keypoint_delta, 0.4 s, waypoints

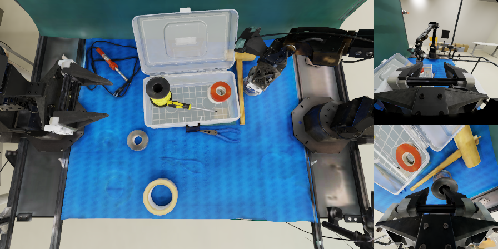R 240 586 272, -3 100 1, 59 1 81, 42. L -177 374 134, 100 -1 -3, -3 -4 -100, 62. Camera 678, 0 98 20, 100 0 0

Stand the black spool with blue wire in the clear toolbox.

R499514501505500501499500495 L500500500
